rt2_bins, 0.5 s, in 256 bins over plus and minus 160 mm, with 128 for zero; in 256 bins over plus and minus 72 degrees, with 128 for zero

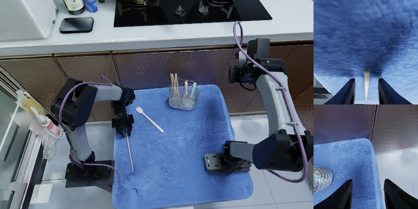R 298 -350 254, 58 -8 -81, -13 -99 0, 35. L 160 151 18, -47 -9 -88, 20 -98 -1, 25. Camera -186 10 840, 53 -2 -85, -6 -100 -1

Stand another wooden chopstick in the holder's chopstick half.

0 128 128 128 128 128 128 155 125 128 126 128 131 128 182
